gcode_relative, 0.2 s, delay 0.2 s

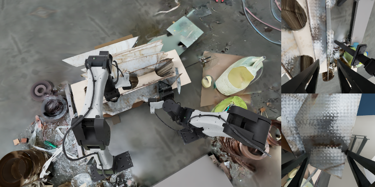R 276 -132 67, 91 1 -41, 41 2 91, 95. L 308 112 130, -28 0 -96, -96 -2 28, 46. Camera 81 58 892, 25 -9 -96, -36 -93 0

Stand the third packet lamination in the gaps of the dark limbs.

T1 G91 G1 X0.2 Y-0.4 Z0.4 A0.0 B0.0 C0.0 S69.7
T2 G91 G1 X0.3 Y0.0 Z0.2 A0.0 B0.0 C0.0 S46.2
